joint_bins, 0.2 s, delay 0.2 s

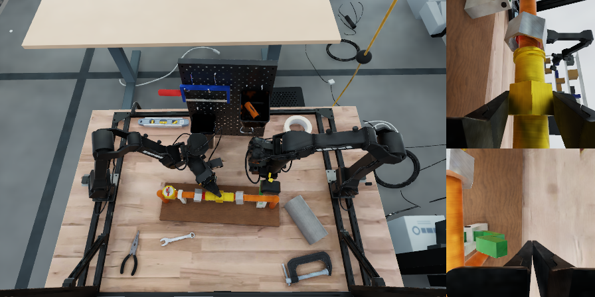R joints -6 86 66 -56 -1 -2, 27 -151 136, 2 24 -97, 100 -6 0, 0. L joints 16 115 52 37 64 -55, -42 9 115, -77 -61 -21, -27 2 96, 37. Camera -314 -31 1029, 45 2 -89, 0 -100 -3

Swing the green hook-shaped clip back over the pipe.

136 128 129 127 130 136 0 128 128 129 126 129 125 61
